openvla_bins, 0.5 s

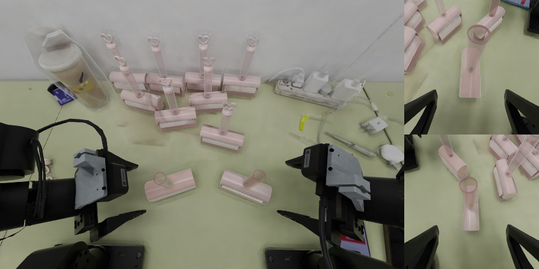R 156 94 294, -65 10 76, 35 -84 41, 89. L -132 105 323, 70 9 71, 33 84 -43, 89. Camera 451, -1 -43 -90

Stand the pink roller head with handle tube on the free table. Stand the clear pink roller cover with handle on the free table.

128 128 127 129 129 128 233 125 119 118 131 121 132 233
